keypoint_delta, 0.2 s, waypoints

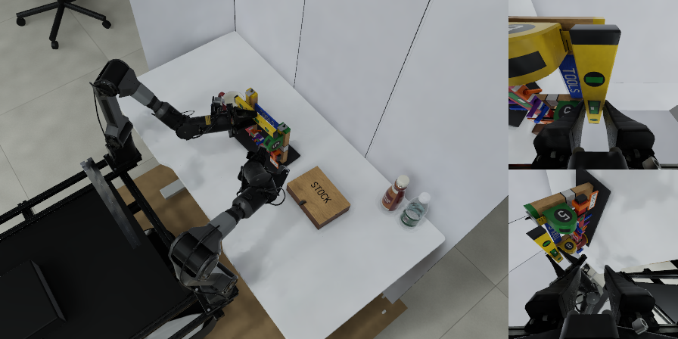R -13 1091 696, -20 61 76, -39 66 -64, 39. L 1 1080 856, 98 0 18, 0 -100 1, 28. Camera 1291, 0 85 52, 100 0 0

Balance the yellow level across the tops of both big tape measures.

R500500500502497503498503497 L503502503499527500499471501
